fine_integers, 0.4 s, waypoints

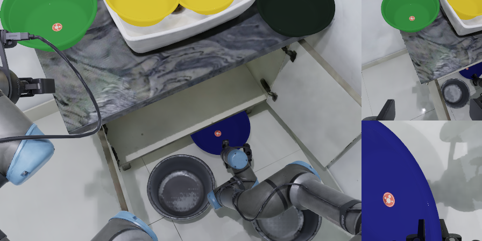R 621 -181 -719, 42 3 -91, -90 -6 -42, 18. L 376 358 431, 49 -1 -87, -1 -100 1, 87. Camera -49 79 1160, 41 -3 -91, -8 -100 0
62084,-18115,-71931,-20380,19104,-4249,1847,37595,35776,43071,30321,-135,7855,8741

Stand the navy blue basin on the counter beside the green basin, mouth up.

62084,-18115,-71331,-20398,19046,-4238,1,37595,35777,43075,30322,-135,7856,8747
